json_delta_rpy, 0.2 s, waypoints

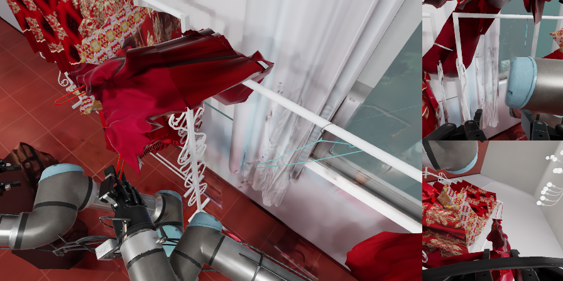R 12 331 1791, 55 83 -8, -27 26 93, 29. L -91 705 1598, 70 -60 -38, -65 -76 0, 54. Camera -127 -2 2360, 48 26 -83, 48 -88 0

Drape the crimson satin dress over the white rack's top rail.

{"right": {"position": {"x": 1.5, "y": -6.9, "z": -23.0}, "rotation": {"roll": -0.7, "pitch": -2.6, "yaw": -0.5}, "grip": 0.00}, "left": {"position": {"x": -0.5, "y": 0.4, "z": -0.9}, "rotation": {"roll": 0.7, "pitch": 0.3, "yaw": -0.2}}}
